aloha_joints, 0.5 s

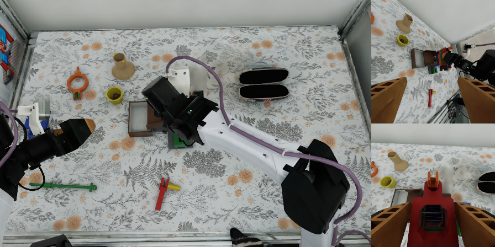R joints 48 115 92 -32 29 34, 400 20 147, 70 6 -71, 7 -100 -1, 75. L joints 15 59 43 -31 49 -16, 286 248 206, 63 -63 -45, -13 -66 74, 89. Camera 5 -2 845, 42 0 -91, -1 -100 -1
[0.255, 1.025, 0.744, -0.537, 0.863, -0.278, 0.96, 0.845, 1.999, 1.613, -0.558, 0.514, 0.592, 0.81]

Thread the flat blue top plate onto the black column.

[0.179, 1.115, 0.775, -0.481, 0.419, -0.553, 0.97, 0.863, 1.977, 1.610, -0.602, 0.534, 0.610, 0.80]
